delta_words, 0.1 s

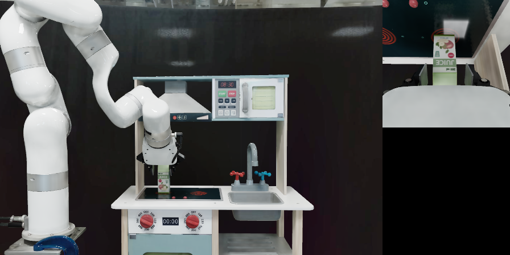R -97 186 1133, 0 71 71, -100 -1 1, 57. Camera 269, 0 4 100, 100 1 0

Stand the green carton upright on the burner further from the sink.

R right 3 up 33 near 34 cw 1 open 23
